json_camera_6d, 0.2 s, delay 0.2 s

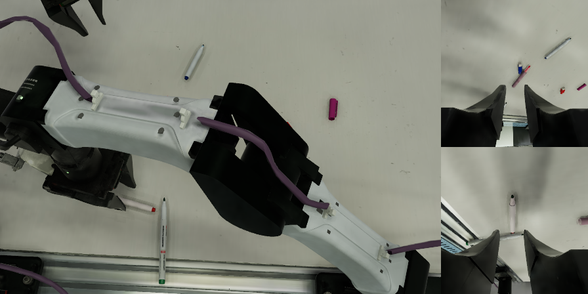R -158 72 696, 1 44 90, 27 -86 43, 36. L -208 -201 700, 10 23 97, 88 -48 3, 31. Camera 704, 1 -44 -90
{"right": {"position": [-0.158, 0.072, 0.696], "rotation": [-0.962, -0.241, 0.125, 0.272, -0.863, 0.427], "gripper": 0.036}, "left": {"position": [-0.208, -0.201, 0.700], "rotation": [-0.467, -0.849, 0.249, 0.879, -0.475, 0.027], "gripper": 0.031}}

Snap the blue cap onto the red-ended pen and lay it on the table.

{"right": {"position": [-0.157, 0.085, 0.721], "rotation": [-0.960, -0.246, 0.135, 0.280, -0.860, 0.426], "gripper": 0.036}, "left": {"position": [-0.208, -0.201, 0.700], "rotation": [-0.467, -0.849, 0.249, 0.879, -0.476, 0.027], "gripper": 0.030}}
